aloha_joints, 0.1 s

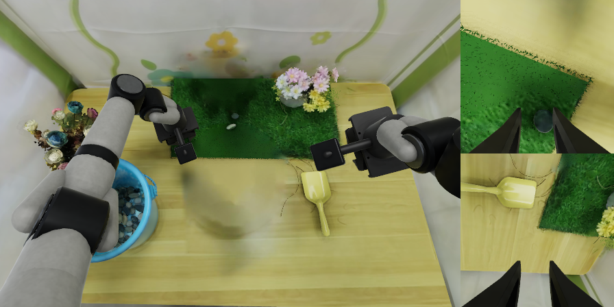R joints -84 63 -90 -118 2 30 -54, 391 -191 241, 15 0 -99, 96 25 14, 26. L joints -41 12 -24 -40 -80 -62 -56, 500 177 30, -8 -5 -100, -37 93 -1, 29. Camera 219 35 731, 33 2 -95, 1 -100 -2
[-0.711, 0.216, -0.416, -0.696, -1.398, -1.085, -0.981, 0.32, -1.464, 1.098, -1.573, -2.056, 0.041, 0.523, -0.940, 0.29]

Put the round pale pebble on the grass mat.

[-0.823, 0.369, -0.759, -0.804, -0.962, -0.910, -1.049, 0.33, -1.464, 1.098, -1.573, -2.056, 0.041, 0.523, -0.940, 0.29]
